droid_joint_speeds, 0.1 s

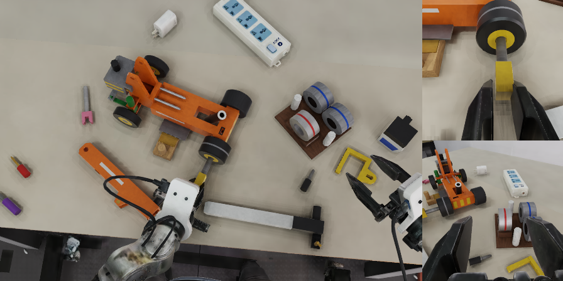R joints -1 -65 -7 2 58 6 50, 305 -215 160, 68 71 -20, 72 -69 0, 48. L joints 0 21 -26 -39 -34 50 32, 271 50 31, 83 -24 -51, -28 -96 -1, 14. Camera 60 -6 935, 32 5 -95, 15 -99 0

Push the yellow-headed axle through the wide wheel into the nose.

[0.00, 0.00, 0.00, 0.00, 0.00, 0.00, 0.00, 0.41, -0.11, -0.06, 0.01, 0.10, -0.01, 0.03, 0.01, 1.00]
